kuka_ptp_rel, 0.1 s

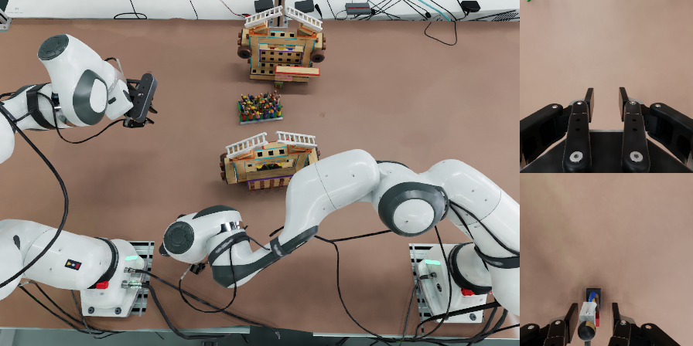R joints 56 72 54 -67 -56 111 45, 29 221 26, -1 -2 -100, 90 -44 0, 40. L joints -15 -18 3 -153 -17 143 105, 418 398 209, 10 -21 -97, -96 25 -16, 31. Camera -49 58 1044, 33 1 -95, 1 -100 -1

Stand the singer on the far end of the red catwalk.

R: PTP_REL {A1 -0.02, A2 -0.03, A3 -0.03, A4 -0.06, A5 0.01, A6 0.08, A7 -0.09}
R: GRIP(40.1)
